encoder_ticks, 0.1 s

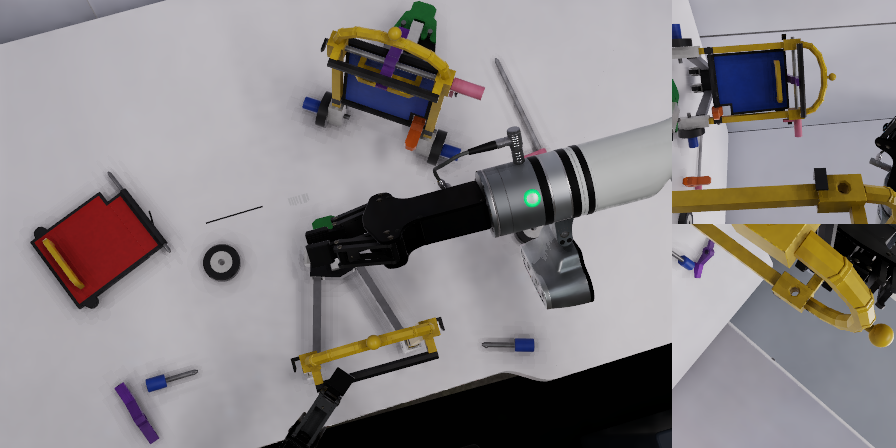R joints 26 105 -102 -54 124 75 122, 322 16 304, 4 99 -13, -65 12 75, 19. L joints 4 -107 163 50 157 -70 98, 215 33 203, 64 -76 2, -4 0 100, 18. Camera 163 50 978, 25 -7 -97, -27 -96 0
2342,3239,882,1431,3459,2903,3432,19,2096,833,3898,2614,3835,1250,3168,18

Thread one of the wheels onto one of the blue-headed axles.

2338,3209,873,1414,3436,2892,3447,59,2112,854,3907,2606,3840,1217,3162,20
